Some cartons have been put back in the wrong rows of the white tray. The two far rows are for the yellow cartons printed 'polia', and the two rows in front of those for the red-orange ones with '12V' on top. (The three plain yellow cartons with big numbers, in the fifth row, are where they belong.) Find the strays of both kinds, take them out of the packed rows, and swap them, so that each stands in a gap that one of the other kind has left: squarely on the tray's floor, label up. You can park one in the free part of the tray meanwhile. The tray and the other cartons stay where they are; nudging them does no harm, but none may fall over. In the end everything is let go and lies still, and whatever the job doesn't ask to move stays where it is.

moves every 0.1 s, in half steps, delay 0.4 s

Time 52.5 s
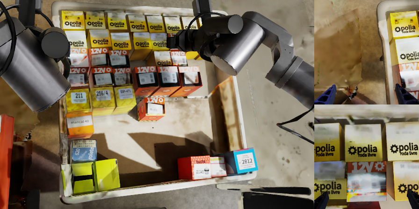C567 R578683354491586549598500518070e624593277 L484665329497583556600500507070e450591240

R499502508
R497504508
R499504508
R501504508
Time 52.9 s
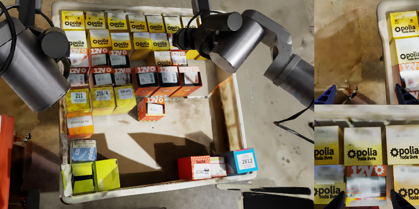C567 R579683355491587549598500518053e622592278 L484665329497583556600500507070e450591240

R499506506
R499506506
R500506504
R500508502
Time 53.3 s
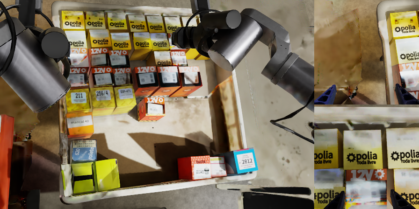C567 R578685356491587549598500518053e620592278 L484665329497583556600500507070e450591240

R500508502
R500508502
R500508500
R500506500
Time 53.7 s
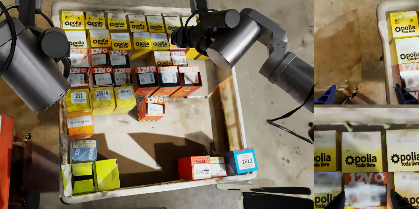C567 R578686357491587549598500518053e619592278 L484665329497583556600500507070e450591240

R502508500
R500510500
R500510498
R500510496
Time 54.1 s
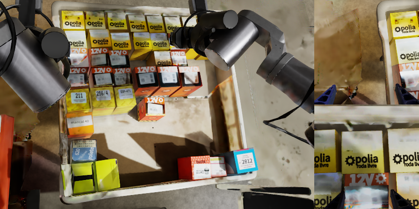C567 R578687357491587549598500518053e617593278 L484665329497583555600500507070e450591240

R502512496
R503514494
R505510494
R503510494
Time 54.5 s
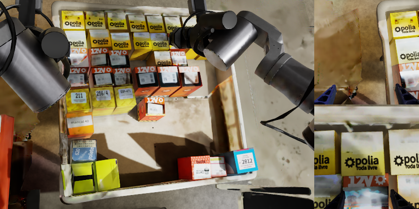C567 R578688358491586550598501518053e616593278 L484665329497583555600500507070e450591240

R503512492
R505512493
R505510493
R505510493
